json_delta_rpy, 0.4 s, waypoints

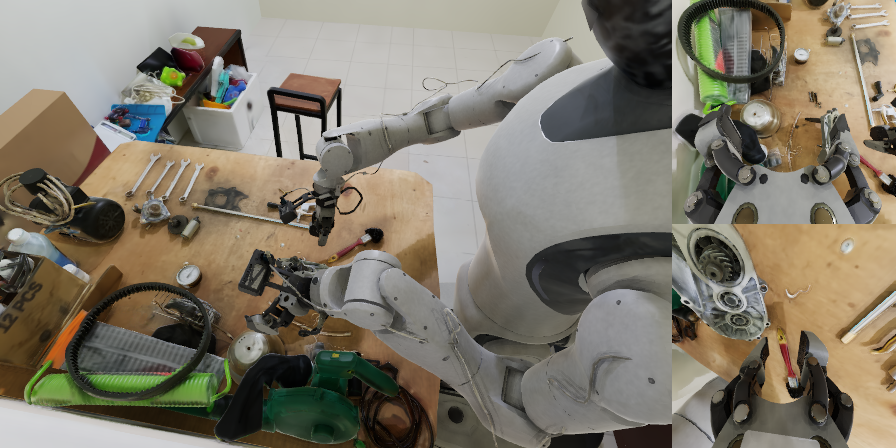R 417 -100 72, 9 44 -90, 37 -85 -38, 40. L 479 137 228, 83 -8 -56, -9 -100 1, 120. Camera 304 355 812, 9 -57 -82, -99 -15 0

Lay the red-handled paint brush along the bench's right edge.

{"right": {"position": {"x": -110.4, "y": -35.3, "z": -3.4}, "rotation": {"roll": -21.1, "pitch": -5.8, "yaw": 17.5}}, "left": {"position": {"x": -0.1, "y": -0.2, "z": -0.3}, "grip": 1.00}}
